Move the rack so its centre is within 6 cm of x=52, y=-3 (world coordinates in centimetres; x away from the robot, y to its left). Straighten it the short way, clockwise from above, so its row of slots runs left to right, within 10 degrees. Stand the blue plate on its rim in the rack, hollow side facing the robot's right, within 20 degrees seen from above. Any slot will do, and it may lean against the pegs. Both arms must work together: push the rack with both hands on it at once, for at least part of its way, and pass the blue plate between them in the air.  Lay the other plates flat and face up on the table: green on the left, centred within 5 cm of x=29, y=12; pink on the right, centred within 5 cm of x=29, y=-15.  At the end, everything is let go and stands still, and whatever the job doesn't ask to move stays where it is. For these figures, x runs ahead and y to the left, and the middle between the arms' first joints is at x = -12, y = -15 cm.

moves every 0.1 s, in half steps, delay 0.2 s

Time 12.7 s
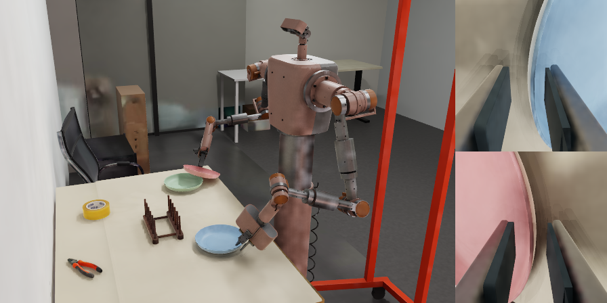C520 R463723787484563424477572565017e554670868 L511724596458584535436445554018e616684598

R498508489 L494510504e493506514
R499504496 L499502504
hold
hold
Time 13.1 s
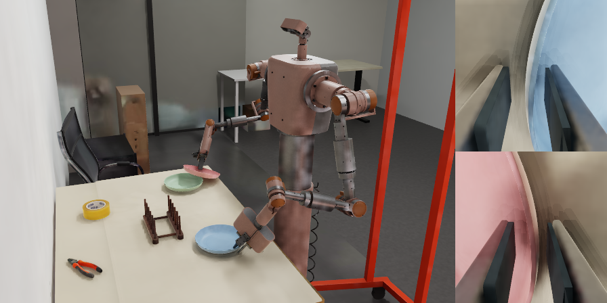C520 R463726784484563424477572565017e553672866 L509727597458584535436445554018e614685600

hold
R500500500500500500482 L500500500500500500482
R500500500500500500482 L500500500500500500482
hold
hold
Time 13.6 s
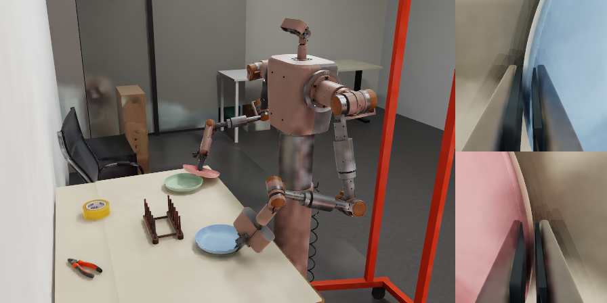C520 R463726784484563424476572565004e553672866 L509727597457583535437445554004e614685600

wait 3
R504486499 L497490501
R510472497 L495478502
R515462488 L490464505
R518456481503500499497 L486454508
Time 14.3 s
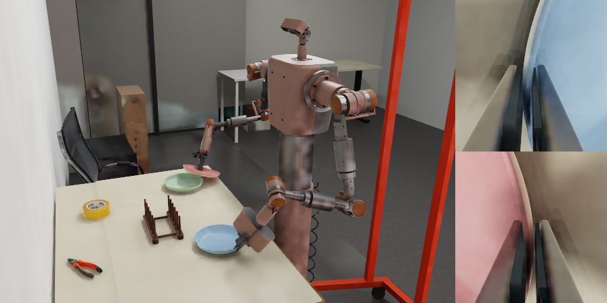C520 R463725783484563424476572565004e553671866 L509726597458584535436445554004e614685600

R520464452506500496497 L483446517494506498497
R520472427509500493497 L480442525491508495497
R522482399512500491497 L473438539486514491497
R524488383512498491497 L469438548481518487497e403486490
